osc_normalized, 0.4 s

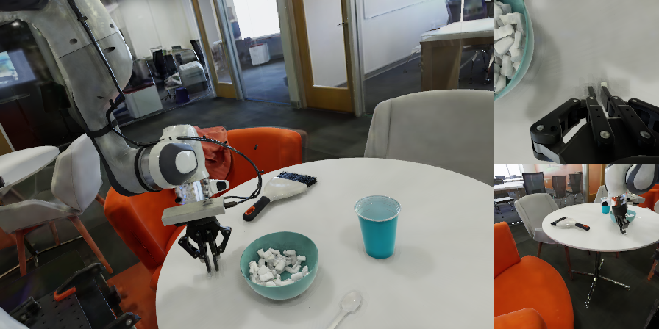R 426 -20 21, -19 -24 -95, -78 62 0, 15. Camera 177 -604 535, 54 74 -40, 73 -65 -22

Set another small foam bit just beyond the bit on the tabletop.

[0.157, -0.075, 0.376, -0.020, -0.152, 0.006, 0.66]
